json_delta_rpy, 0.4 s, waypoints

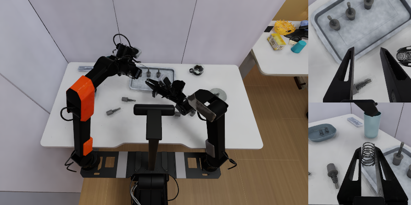R 369 18 166, 55 83 0, 83 -55 0, 17. L 408 67 207, 54 -41 -74, -60 -80 0, 32. Camera -163 -8 873, 49 -1 -87, 1 -100 2

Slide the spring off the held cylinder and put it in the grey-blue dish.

{"right": {"position": {"x": 5.4, "y": 5.9, "z": 1.1}, "rotation": {"roll": -0.1, "pitch": 0.1, "yaw": -0.9}, "grip": 0.01}, "left": {"position": {"x": -24.0, "y": -17.6, "z": 1.2}, "rotation": {"roll": 1.2, "pitch": 1.3, "yaw": 0.6}}}
